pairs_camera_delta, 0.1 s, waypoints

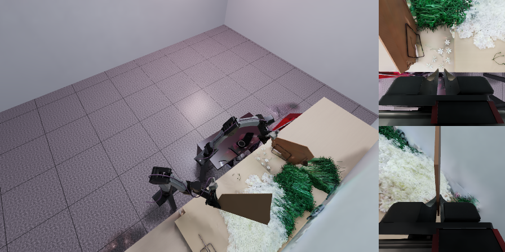R 196 519 1148, 89 34 -31, -39 20 -90, 5. L 620 137 1449, 45 88 19, -80 48 -35, 14. Camera 1431, 0 -57 -82

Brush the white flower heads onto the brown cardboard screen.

R: position x=+20 y=-16 z=+47 rotation rx=-9.3 ry=-7.9 rz=-1.9 grip=-5 | L: position x=+0 y=+1 z=-1 rotation rx=+0.2 ry=-0.1 rz=+0.0 grip=-1
